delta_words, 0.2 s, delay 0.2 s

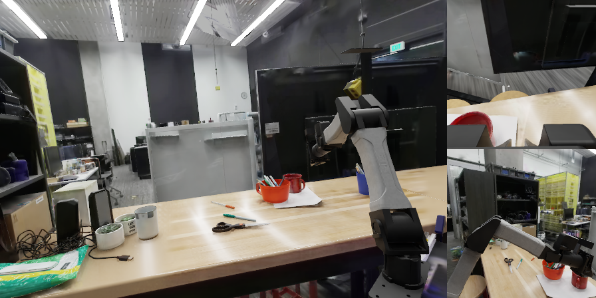R 410 219 1046, 4 36 93, 100 -2 -3, 17. Camera 359, -1 11 99, 100 8 0

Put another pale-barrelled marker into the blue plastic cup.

R left 62 up 6 near 4 tipnear 7 ccw 8 open 1
